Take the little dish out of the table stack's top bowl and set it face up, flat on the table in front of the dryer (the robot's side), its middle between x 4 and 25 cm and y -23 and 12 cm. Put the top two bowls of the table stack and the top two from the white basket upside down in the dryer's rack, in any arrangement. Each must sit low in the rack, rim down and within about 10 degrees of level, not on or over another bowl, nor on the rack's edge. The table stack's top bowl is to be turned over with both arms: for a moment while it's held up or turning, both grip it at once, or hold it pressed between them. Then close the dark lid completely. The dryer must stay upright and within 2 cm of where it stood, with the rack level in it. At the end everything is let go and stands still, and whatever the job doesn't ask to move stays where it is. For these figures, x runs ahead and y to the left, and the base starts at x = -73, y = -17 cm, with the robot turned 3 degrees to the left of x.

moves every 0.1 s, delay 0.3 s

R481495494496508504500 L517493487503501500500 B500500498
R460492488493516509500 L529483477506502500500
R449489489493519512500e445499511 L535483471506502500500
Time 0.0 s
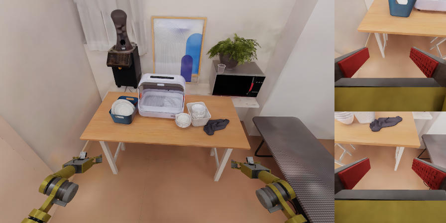C541 R606705377499568574600500501085e610647236 L397701381499565576600499502085e394647237 E500541

R450490487492519512500e456495515 L534484471505502500500
R450489488492517510500 L535484471505502500500e516494463
R450489489492517511500 L534484471506502500500e512492463
R450490488492518511500e478492525 L533484471506502500500
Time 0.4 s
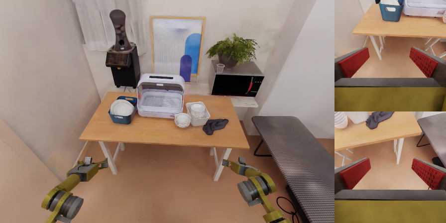C541 R592703372508575565596511475084e592646239 L410695372502559580600499498085e403646224 E500541

R452489488492518510500e498496531 L534485471505502500500
R453488489492516509500 L535485470506502500500e519484464
R454489489493517510500 L534485471506502500500e516482465
R453489489493517510500e501489540 L533485471505503501500
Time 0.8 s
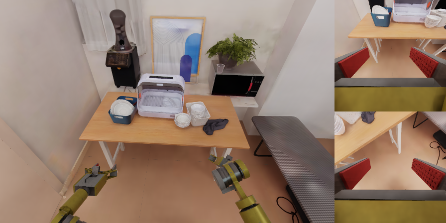C541 R572698366513585552582521446084e577643249 L427688359506552585600499494085e412642208 E500541

R453488489492517510500e502486544 L535485470505502500500
R455488489492517510500 L533486470505502500500
R454488489492517509500 L534488469505502500500e494484475
R454488489492517510500e500477540 L534487471506503502500e464501484
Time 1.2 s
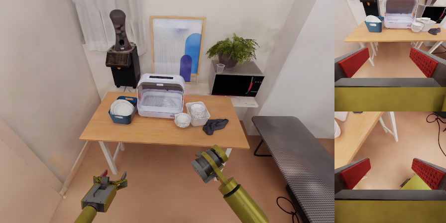C541 R552694360511592538559524423084e576638264 L444681346510543589599499489085e421634193 E500541

R454488489492517510500e502475540 L540484469507504502500
R456489489492517509500 L521489483504502502500
R455489488492517509500 L503497497e479509506
R474493494496509505500 L497498502e481510508
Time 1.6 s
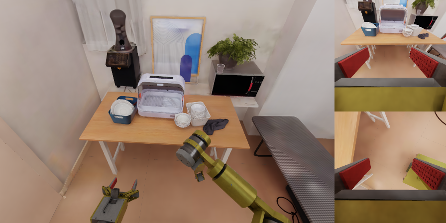C541 R532689353506597524534521408084e572630277 L455675335513537592599497487085e419627183 E500541

R495498498 L497498502
L497498502
R499501499 L497498502
R499501499 L497499502
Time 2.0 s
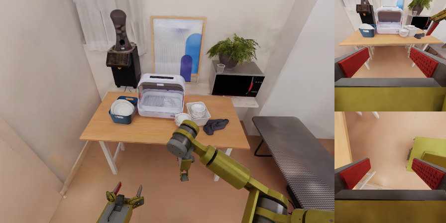C541 R518685351499599514511514402084e573621290 L464674330514536592599498486085e412630184 E500541

R499501499 L499499501
hold
hold
hold
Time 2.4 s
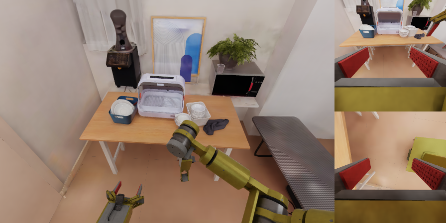C541 R519685350499599514511514402084e573622291 L464674330514535593599499485085e412630184 E500541

B505501498
B510502497
B514503497
B517504496
B518505496
B519505496
B519505495
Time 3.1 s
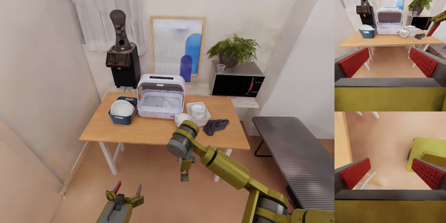C541 R519684351499599514510514402084e572620290 L463672331515535592599499485085e411629186 E500541

B519505495
B519505495
B518505495
B518505496
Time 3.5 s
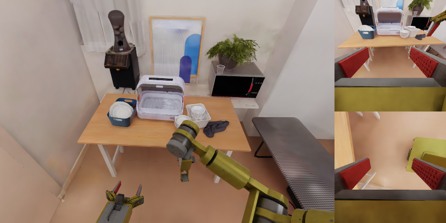C541 R520680348499599514510514402084e574616287 L464668328515535592599499485085e412625183 E500541

B518505496
B519505495
B519505495
B519505495
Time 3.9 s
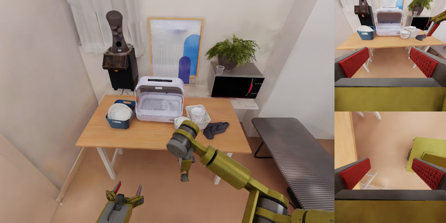C541 R519685353499599514511514402084e572622292 L463674333514535593599499485085e411631187 E500541

B519505496
B518504496
B518504496
B518504495
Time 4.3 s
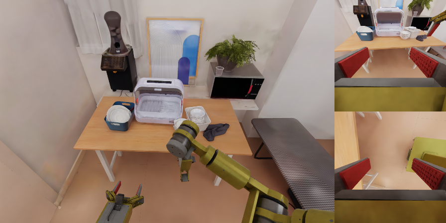C541 R519686351499599514511514402084e573622291 L464674332515535593599499485085e412631186 E500541

B519505495
B519505495
B519505495
B519505495
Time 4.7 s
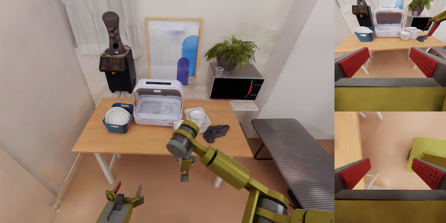C541 R518681350499599514511514402084e573617290 L463669330514535593599499485085e412626185 E500541

B518505496
B518505496
B518505496
B519505495
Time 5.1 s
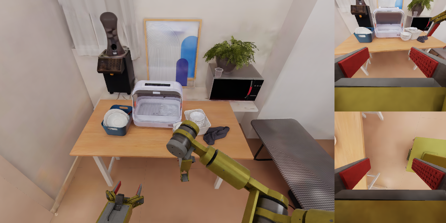C541 R514686348499599514512514402084e568623288 L458675327513535593599499486085e408632181 E500541

B519505495
B519505495
B519505495
B518505495
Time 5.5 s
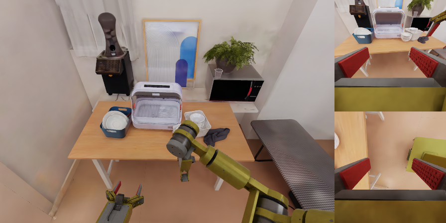C541 R518684351499599514510514402084e571621290 L462673332515535592599499484085e409630186 E500541

B518504495
B518504496
B519504496
B519505495
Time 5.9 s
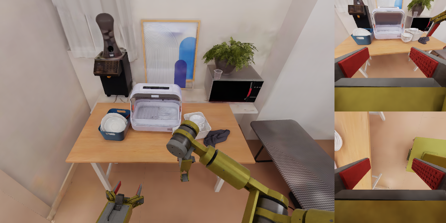C541 R518685351499599514511514402084e572622291 L462674331514535593599499485085e411631185 E500541

B519505495
B519505495
B518505496
B518505496
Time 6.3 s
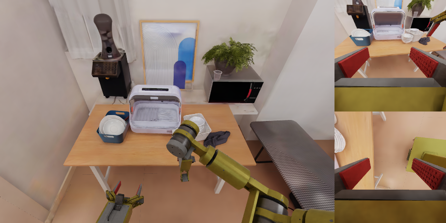C541 R517685352499599514512514402084e572621292 L462673331514535593599499486085e411630185 E500541

B518505496
B519505495
B519505495
B519505495
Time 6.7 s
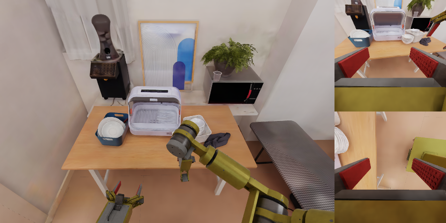C541 R517684351499599514511514402084e571620290 L462673331514535593599499485085e410629185 E500541

B519505495
B518505495
B518505495
B518505496
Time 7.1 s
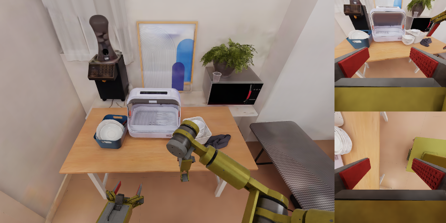C541 R516682346499599514511514402084e570618285 L460671326515535592599499485085e408627181 E500541

B518505496
B519505496
B519504495
B519504495
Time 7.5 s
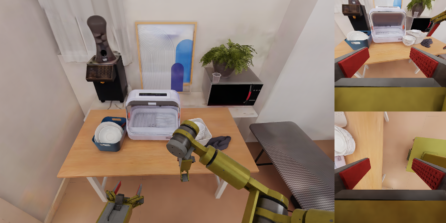C540 R518680356499599514511514402084e572616295 L462668336515535593599499485085e410625190 E500541

B519505495
B518505495
B518505495
B518505495
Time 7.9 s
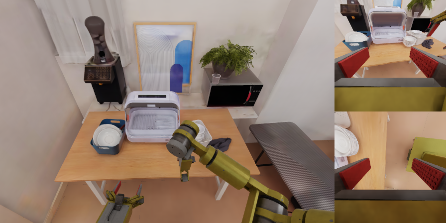C541 R518684350499599514511514402084e572620290 L462672330514535593599499486085e411629184 E500541

B518505496
B519505496
B519505496
B519505495
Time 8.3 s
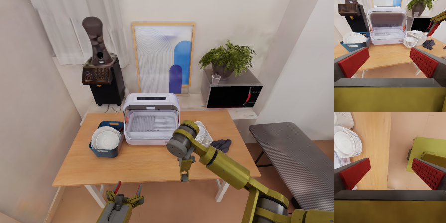C541 R517684351499599514511514402084e571620291 L462672331514535593599499485085e410629185 E500541

B519505495
B518505495
B518505495
B518505496
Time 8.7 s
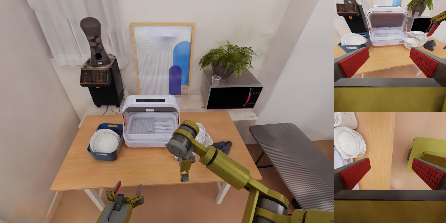C541 R517682351499599514510514401084e571618290 L462670331515535592599499484085e409627186 E500541

B518505496
B519505495
B519504495
B519504495
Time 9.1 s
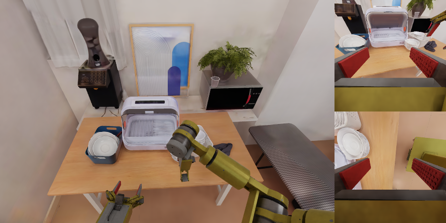C541 R516682352499599514511514402084e570618292 L460670333514535593599499485085e409627187 E500541

B519505495
B518505495
B518505496
B518505496
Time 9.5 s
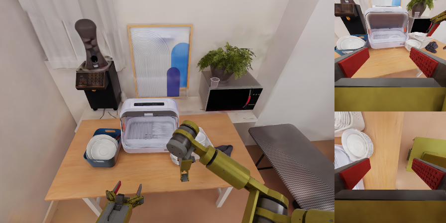C542 R517686352499599514512514402084e572622292 L462675332513535593599499486085e412631185 E500541

B518505496
B519505495
B519505495
B519505495
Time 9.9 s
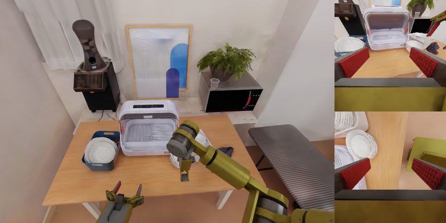C541 R516682352499599514511514402084e571619292 L461671332514535593599499486085e410628186 E500541

B519505495
B518505495
B518505495
B518505496
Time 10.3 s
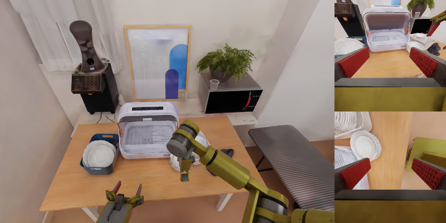C541 R519686354499599514511514402084e573622294 L464674334514535593599499485085e412631188 E500541

B518505496
B519505496
B519505495
B519505495
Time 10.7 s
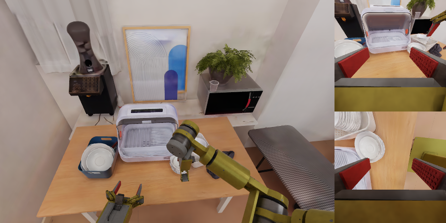C541 R518684353499599514510514402084e571620292 L462672334515535592599499484085e409629188 E500541

B519505495
B518505495
B518505495
B518504495
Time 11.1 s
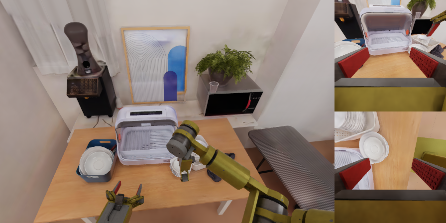C542 R520688347499599514511514402084e574624287 L464676327514535593599499485085e412633181 E500541

B518504496
B518505496
B519505495
B519505495
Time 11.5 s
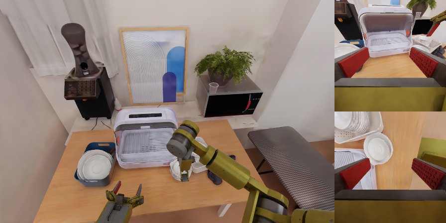C541 R514684353499599514510514402084e567620292 L458673333515535592599499485085e405629188 E500541

B519505495
B519505495
B518505496
B518505496
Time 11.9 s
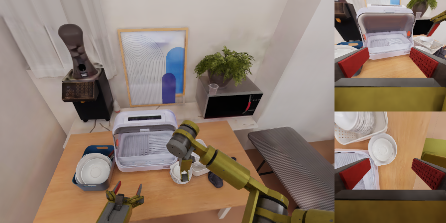C541 R511681350499599514511514402084e565618290 L455670330515535593599499485085e403627185 E500541

B518505495
B518505495
B518505495
B518505495
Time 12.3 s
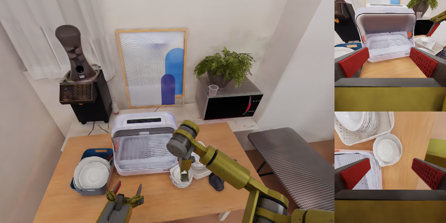C541 R513682350499599514511514402084e568619290 L458671330514535593599499485085e407628184 E500541

B514503497
B509502498
hold
hold
